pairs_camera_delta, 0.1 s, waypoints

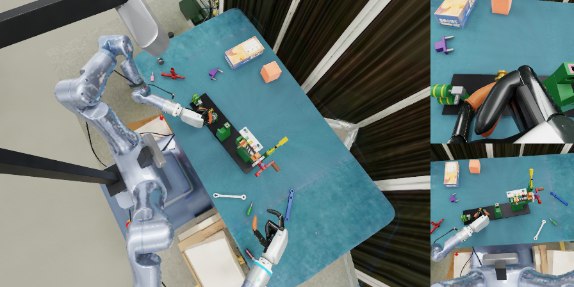R 157 239 714, -41 -89 21, 91 -40 10, 41, tips -39 90 119, -59 124 141, -43 77 79, -57 76 66, -73 78 56. L -28 -146 994, 59 -31 75, 63 75 -19, 7, tips 11 98 112, 34 113 138, 30 83 80, 44 81 69, 59 84 56. Camera 1051, 0 -24 -97

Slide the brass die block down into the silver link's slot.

R: position x=+0 y=+0 z=+0 rotation rx=-0.5 ry=+0.1 rz=+0.0 grip=+1 thumb thumb_x=+1 thumb_y=+1 thumb_z=-1 index index_x=+0 index_y=-2 index_z=+0 | L: position x=+0 y=+0 z=+2 rotation rx=+0.2 ry=+0.3 rz=-0.3 grip=-7 thumb thumb_x=+0 thumb_y=+0 thumb_z=+0
